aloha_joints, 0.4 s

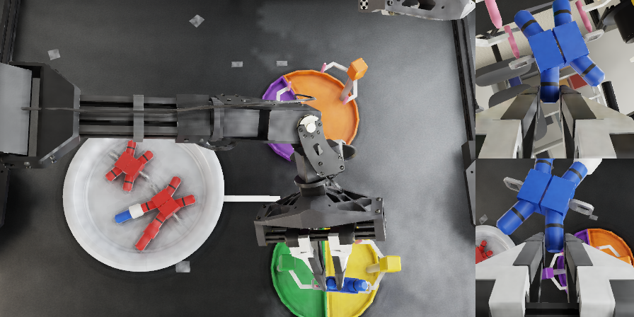R joints -19 -25 21 -22 56 63, 182 -144 330, 48 49 -73, 34 -87 -35, 13. L joints 3 42 -28 -57 73 -59, -131 -118 158, -79 -21 -58, -1 -93 36, 13. Camera -160 2 802, 28 0 -96, 0 -100 0
[0.060, 0.740, -0.489, -0.987, 1.272, -1.034, 0.21, -0.335, -0.441, 0.361, -0.382, 0.973, 1.099, 0.21]

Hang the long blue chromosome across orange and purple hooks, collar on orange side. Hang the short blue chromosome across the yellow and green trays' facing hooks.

[0.060, 0.740, -0.489, -0.987, 1.272, -1.034, 0.00, -0.354, -0.373, 0.252, -0.272, 1.110, 1.003, 0.00]
